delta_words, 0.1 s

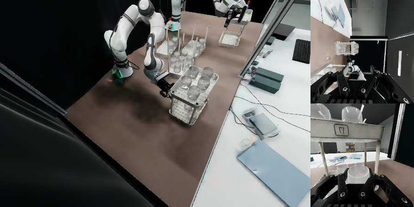R 94 722 567, 63 10 -77, -78 0 -63, 69. L 532 461 1091, -54 0 -84, 0 -100 1, 79. Camera 861, -6 82 57, 100 7 0

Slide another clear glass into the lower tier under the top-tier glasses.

R right 25 down 6 near 27 tipaway 0 close 40 L open 1
